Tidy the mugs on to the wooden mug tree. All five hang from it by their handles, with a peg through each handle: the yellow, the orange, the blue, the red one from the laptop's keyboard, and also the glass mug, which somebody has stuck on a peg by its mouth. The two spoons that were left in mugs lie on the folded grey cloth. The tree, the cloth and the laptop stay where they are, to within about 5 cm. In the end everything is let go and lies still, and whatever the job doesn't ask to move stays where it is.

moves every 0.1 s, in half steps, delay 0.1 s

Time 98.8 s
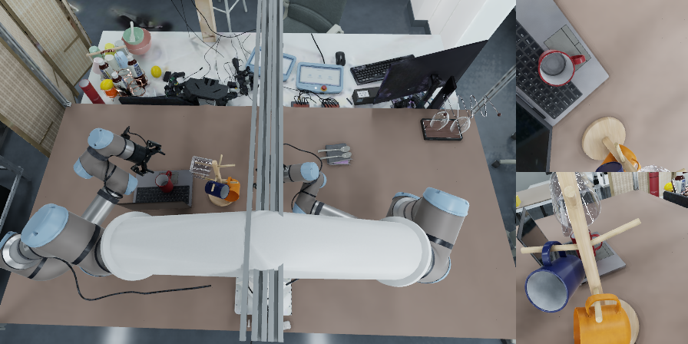C565 R492861411421560517535520592088 L393822409544589512546466582088

R703548631491526467500 L624450501484452476500
R704548632491526467500 L595460500489464483500
R706550632489526468500 L574468500492472486500
R706552632488528466500 L552478500494480490500
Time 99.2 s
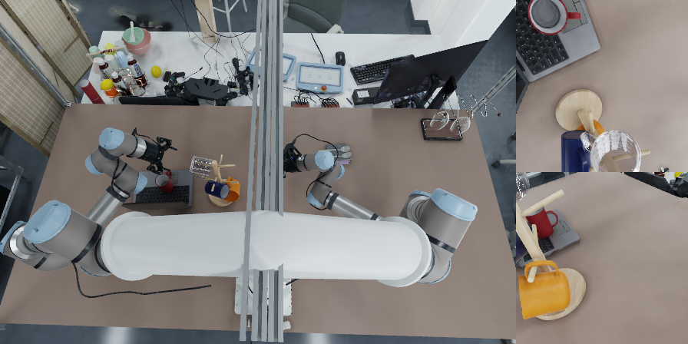C565 R516866426432570522547518586088 L407816409549586515526468591088

R706554633488528466500 L539484499497486493500
R706552632491528467500 L524490501498492494500
R706552632492530469500 L515494500
R694550625492528471500 L509496501
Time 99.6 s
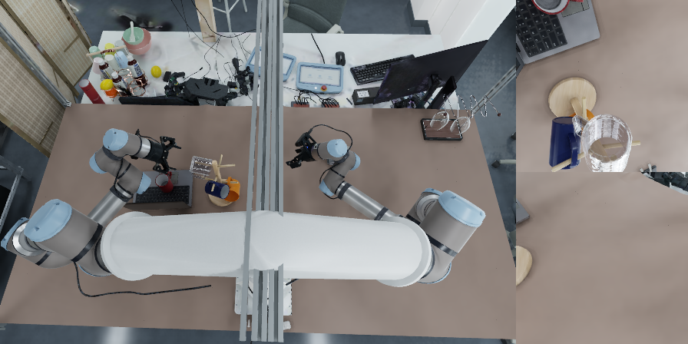C565 R540872443446580526559514580088 L411814409551584517520469593088

R685548618492526471500 L506498500
R659542603492522475500
R636536589493518477500
R604526570495514483500
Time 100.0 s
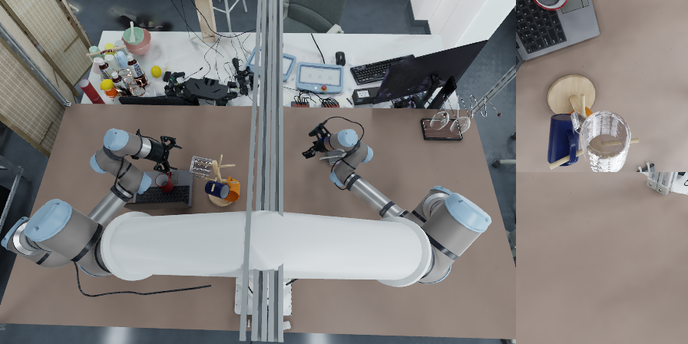C565 R561878456458586528568509572088 L411814409552584517520469593088

R580520553497510486500
R559516538498508490500
R542512528497504493500
R527508517
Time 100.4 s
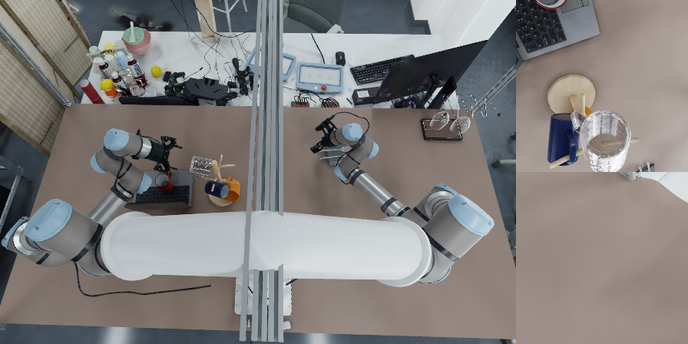C565 R570880462464589529572507569088 L412814409552584517520469593088

R515506511
R509504505
R506502504
R503502503
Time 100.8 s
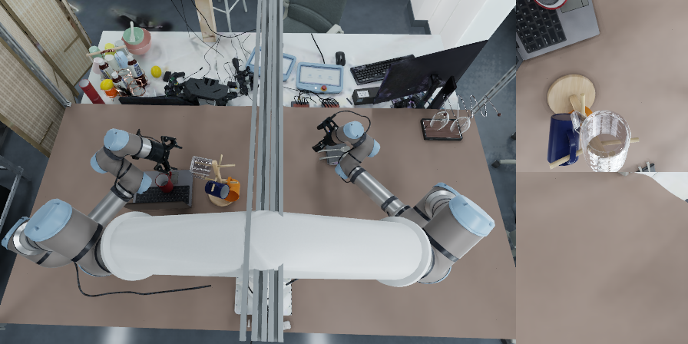C565 R572881464465589528572506569088 L412814409552584517520469593088

hold
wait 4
L508518503498498501500
L518536506498496501500
L536570513496494502500
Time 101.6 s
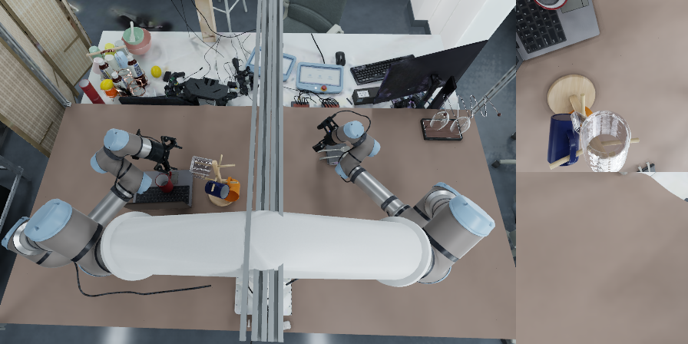C565 R572881464465589528572506569088 L412815409551584517520469593088

L553598517494494502500
L558608519496494502500
L560608519
L554596517
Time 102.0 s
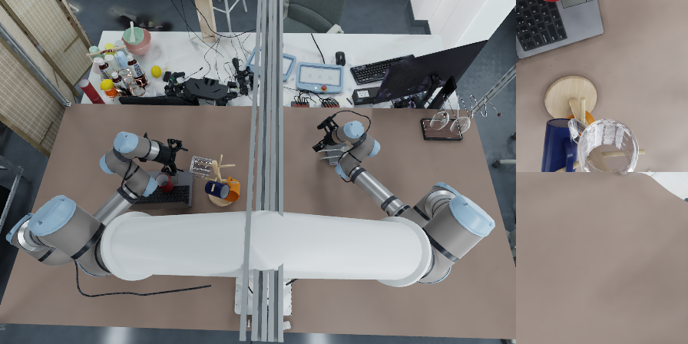C565 R572881464465589528572506569088 L417826411550585517517471594088

L552584515
L544572512
L539562512
L532548509
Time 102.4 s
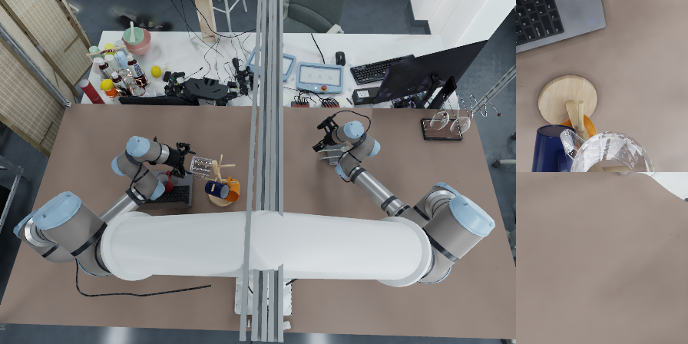C565 R572881464465589528572506569088 L423836413550585517517471594088

L525538507
L517524504
L512514502
L507508501
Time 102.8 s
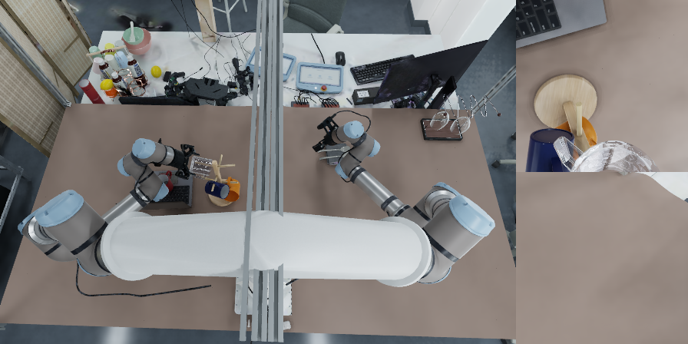C565 R572881464465589528572506569088 L425841414550585517517471594088

L504504500
L504502500
hold
hold
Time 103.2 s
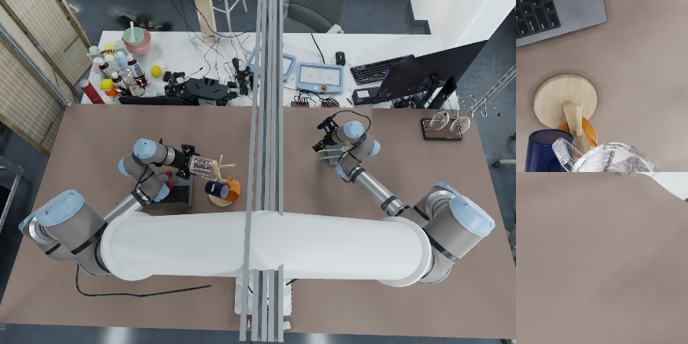C565 R572881464465589528572506569088 L426841414550585517517471594088

hold
hold
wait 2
L498498501500500500460
L498498501500500500460
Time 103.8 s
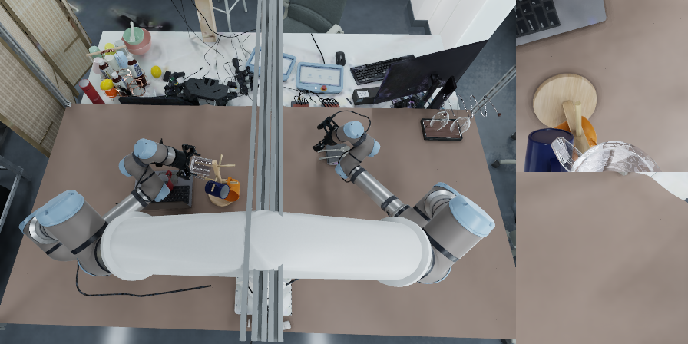C565 R572881464465589528572506569088 L426841414550585517517471594088

L497498499500500500460
L497496499
L481488501500500500460
L465480504500500500460
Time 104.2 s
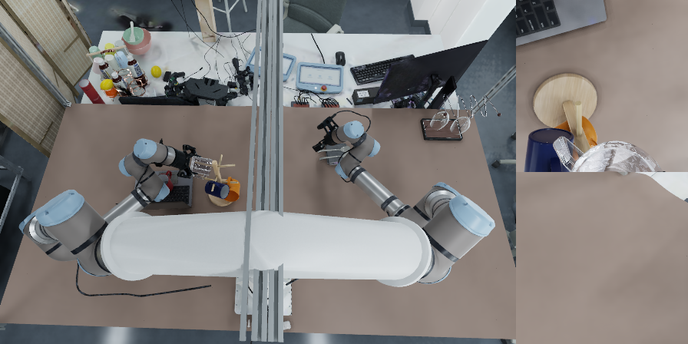C565 R572881464465589528572506569088 L426841414550585517517471594074

L438466506500500500460
L416456506
L400450509
L392446510
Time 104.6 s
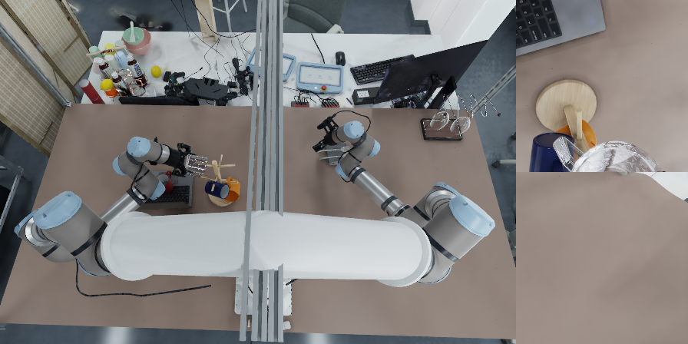C565 R572881464465589528572506569088 L418837415550585517517472594074

L400450515502500504490
L413458521502500506490
L436474554505500524490
L455490586509500537490
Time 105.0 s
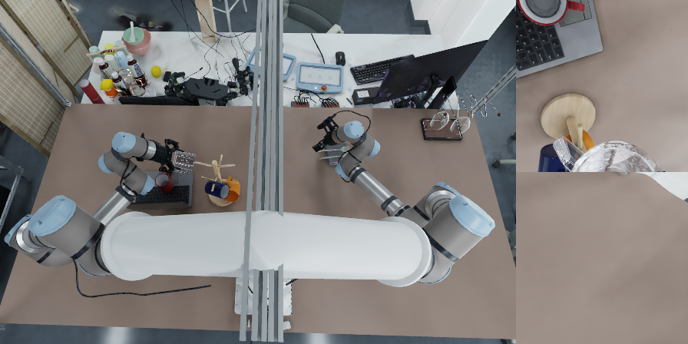C565 R572881464465589528572506569088 L406831417548586517517471594074

L489508626511504563490
L516520654513508583490
L549532657508512598490
L574540649504516609490
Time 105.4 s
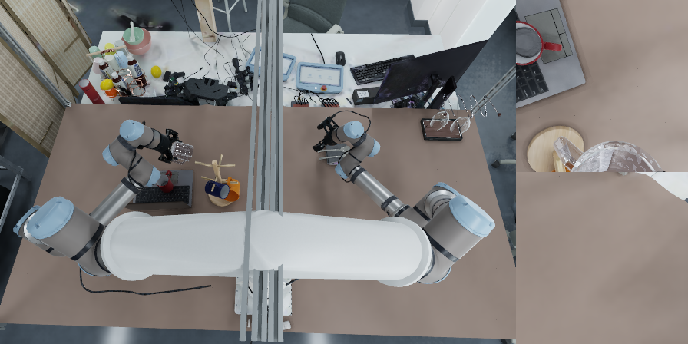C565 R572881464465589528572506569088 L406832434524595522526472592074

L597544625498520616490
L614544604492522618490
L629544577490526619490
L638542558489528619490
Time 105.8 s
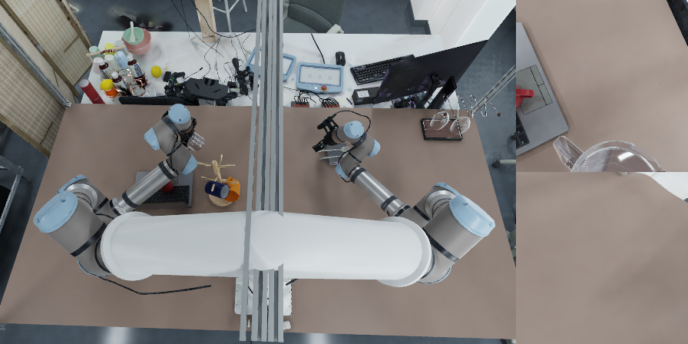C565 R572881464465589528572506569088 L417839450479596521542489590074

L644540534486530618490
L646540518486530618490
L643540500486530618490
L642540487485530616490
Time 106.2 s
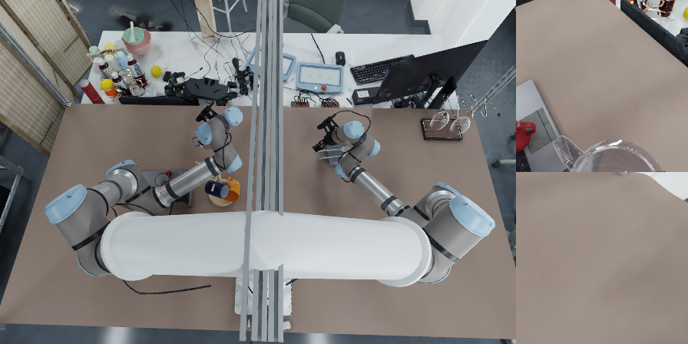C565 R572881464465589528572506569088 L433845455438576520550518585074

L631540472485530616490
L624540460485530616490
L606538452486528607490
L589534448488524598490
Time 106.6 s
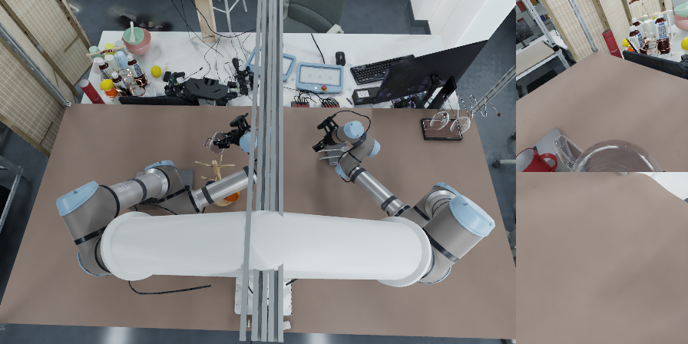C565 R572881464465589528572506569088 L447850452412540525543547577074

L567528448490520580490
L547524452494516563490
L531518459494510544490
L519514466497508529490
